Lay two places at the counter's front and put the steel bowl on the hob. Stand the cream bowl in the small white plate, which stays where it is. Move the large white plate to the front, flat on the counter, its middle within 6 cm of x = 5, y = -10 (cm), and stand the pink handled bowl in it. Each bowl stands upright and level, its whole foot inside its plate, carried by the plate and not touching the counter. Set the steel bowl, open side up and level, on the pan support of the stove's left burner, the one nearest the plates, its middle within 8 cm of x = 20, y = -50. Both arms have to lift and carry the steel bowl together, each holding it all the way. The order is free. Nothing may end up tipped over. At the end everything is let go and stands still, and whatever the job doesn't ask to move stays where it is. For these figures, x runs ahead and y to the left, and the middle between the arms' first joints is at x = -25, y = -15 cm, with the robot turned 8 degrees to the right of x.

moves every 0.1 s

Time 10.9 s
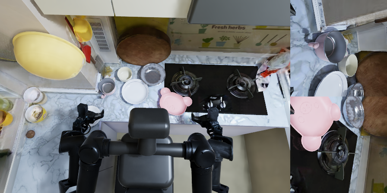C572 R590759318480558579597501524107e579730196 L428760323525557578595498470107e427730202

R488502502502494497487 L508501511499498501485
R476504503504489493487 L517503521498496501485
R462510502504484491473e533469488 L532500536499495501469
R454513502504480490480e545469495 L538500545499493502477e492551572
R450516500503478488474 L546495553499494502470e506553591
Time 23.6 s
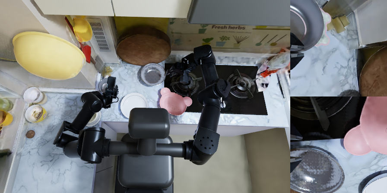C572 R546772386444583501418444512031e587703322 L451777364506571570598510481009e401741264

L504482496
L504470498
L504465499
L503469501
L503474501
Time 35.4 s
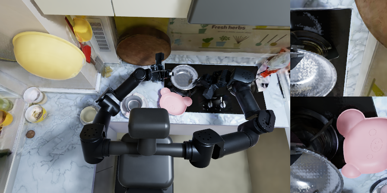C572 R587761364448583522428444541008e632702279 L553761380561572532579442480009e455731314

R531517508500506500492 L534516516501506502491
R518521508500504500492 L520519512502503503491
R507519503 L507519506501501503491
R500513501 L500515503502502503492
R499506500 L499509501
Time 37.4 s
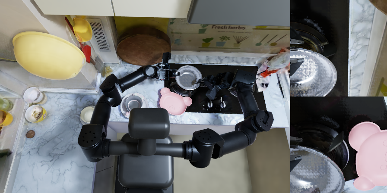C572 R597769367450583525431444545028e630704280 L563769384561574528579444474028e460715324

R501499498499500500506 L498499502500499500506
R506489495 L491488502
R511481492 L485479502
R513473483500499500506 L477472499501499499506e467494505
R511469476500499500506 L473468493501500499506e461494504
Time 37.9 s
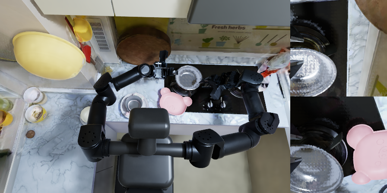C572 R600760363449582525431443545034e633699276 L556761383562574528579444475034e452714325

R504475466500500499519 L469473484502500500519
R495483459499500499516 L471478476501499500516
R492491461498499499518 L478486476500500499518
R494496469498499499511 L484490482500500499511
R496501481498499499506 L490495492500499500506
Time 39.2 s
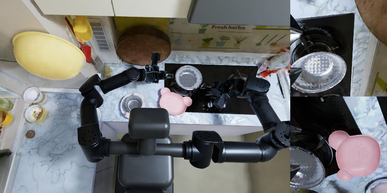C572 R599752348450583525430444545059e639685261 L544752372561573529579444474059e435716323

R499502498
R499502498
R499501498
hold
hold
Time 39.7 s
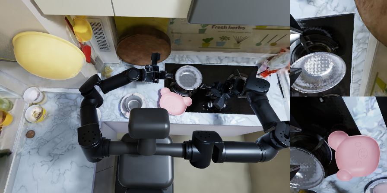C572 R599752347450583525430444545059e639685261 L544752372561573529579444474059e435716322

hold
hold
hold
hold
hold
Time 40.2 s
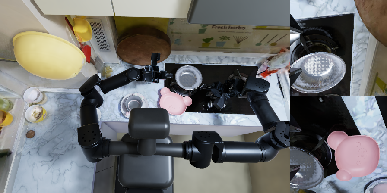C572 R598752347450583525430444545059e639685261 L544752373561573529579444474059e435716322

hold
hold
hold
hold
hold
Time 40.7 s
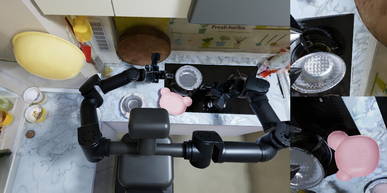C572 R598752347450583525430444545059e639685261 L544752373561573529579444474059e435716322

done
